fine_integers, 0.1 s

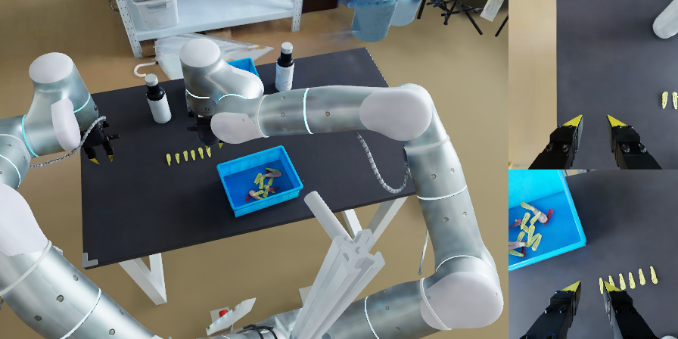R 634 93 91, -1 0 -100, 23 97 0, 32. L 654 433 101, -1 0 -100, 0 -100 0, 33. Camera -108 146 1091, 52 -13 -85, -25 -97 0
63373,9337,9123,-3667,-31110,-12,3199,65427,43332,10119,31401,23,-108,3315

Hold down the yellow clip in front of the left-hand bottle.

58967,4645,10149,-7578,-30502,-30,3374,65575,41428,9536,31401,9,-102,3366
